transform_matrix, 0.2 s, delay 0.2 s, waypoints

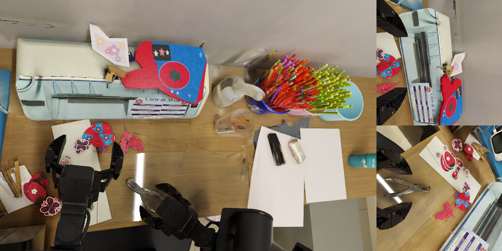R 202 51 71, 32 38 -87, 76 -65 -1, 65. L 373 213 168, 81 -15 -56, -17 -99 2, 105. Camera 316 197 842, 12 -33 -94, -4 -94 32
right matrix: 0.569 0.756 0.324 0.202 0.652 -0.655 0.382 0.051 0.501 -0.006 -0.865 0.071; gripper: 0.065
left matrix: 0.559 -0.167 0.812 0.373 -0.081 -0.986 -0.147 0.213 0.825 0.017 -0.565 0.168; gripper: 0.105

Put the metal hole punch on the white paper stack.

right matrix: 0.571 0.754 0.326 0.213 0.649 -0.657 0.383 0.067 0.503 -0.007 -0.864 0.043
